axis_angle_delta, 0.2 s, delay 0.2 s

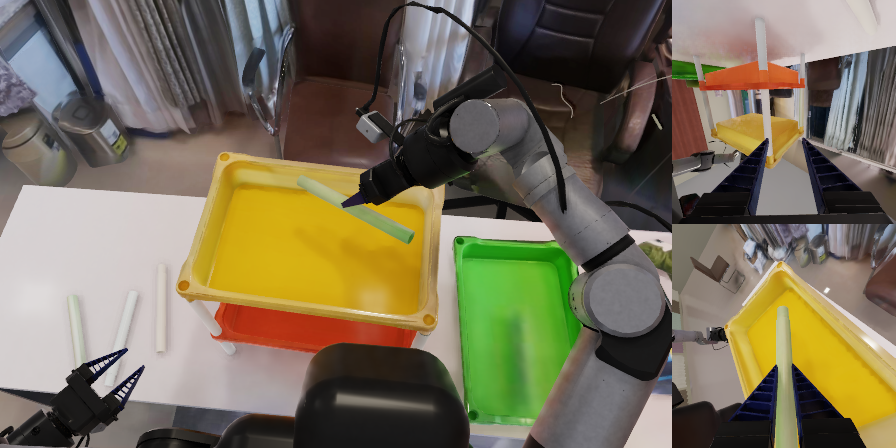R 453 22 481, 4 71 -71, 72 -51 -47, 21. L 213 429 229, 80 -58 -18, 59 81 0, 51. Camera 7 2 1204, 48 5 -87, 8 -100 -1

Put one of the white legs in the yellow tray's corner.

right position: 3.9 -4.8 3.0; rotation: 0.11 0.57 -0.82 28.4; gripper: 0.0
left position: 0.0 0.0 0.0; gripper: 5.2
